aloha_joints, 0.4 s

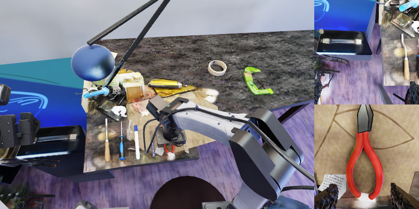R joints 39 105 67 -51 0 32, 252 -29 33, 2 1 -100, 11 -99 -1, 56. L joints 48 69 90 -83 23 39, 208 365 313, 58 6 -82, 5 -100 -4, 94. Camera -1 32 709, 54 -3 -84, -5 -100 0
[0.832, 1.204, 1.576, -1.447, 0.397, 0.688, 1.00, 0.675, 1.830, 1.171, -0.887, 0.000, 0.555, 0.60]

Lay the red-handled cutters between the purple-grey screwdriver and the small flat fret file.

[0.832, 1.204, 1.576, -1.447, 0.397, 0.688, 1.00, 0.588, 1.655, 1.421, -1.271, 0.005, 0.479, 0.82]
